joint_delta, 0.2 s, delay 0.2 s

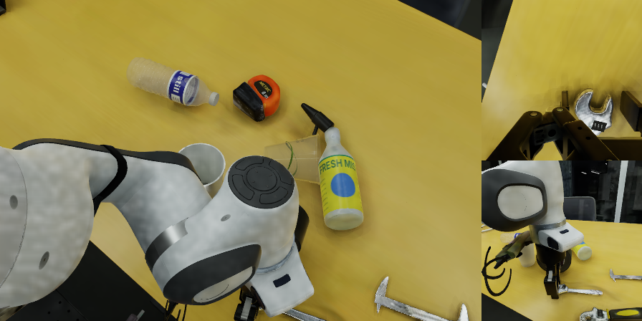R joints -31 -23 35 -165 22 144 47, 338 0 10, 0 1 -100, 89 46 0, 57. Camera 124 -171 796, 41 38 -83, 69 -73 0

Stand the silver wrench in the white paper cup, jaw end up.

R497499505497493505509499
